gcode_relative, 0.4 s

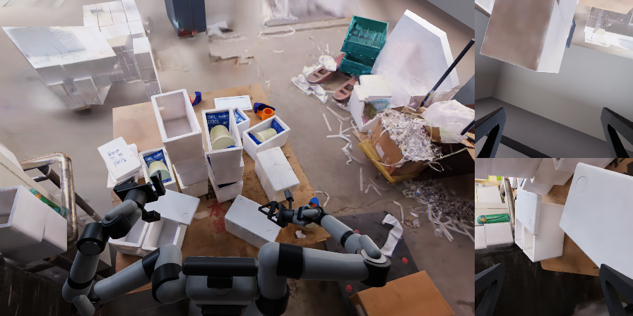R 314 -169 300, 30 81 -50, -3 -51 -86, 89. L 278 249 646, 94 3 -35, -13 95 -28, 89. Camera -151 -27 1382, 57 -1 -82, 1 -100 2

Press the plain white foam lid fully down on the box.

M2
